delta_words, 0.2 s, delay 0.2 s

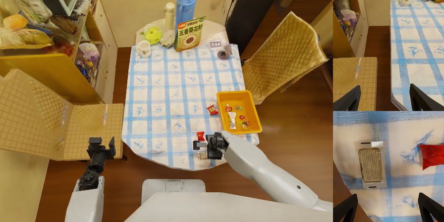R 235 881 163, 0 100 1, 3 -1 100, 74. L -284 771 188, 0 47 89, 100 0 0, 61. Base. Head 0 66. Camera 959, 0 92 40, 100 0 0

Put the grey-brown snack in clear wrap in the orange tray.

R left 9 down 8 near 16 tipnear 1 open 1 L right 0 tipaway 0 B500500500 E500500
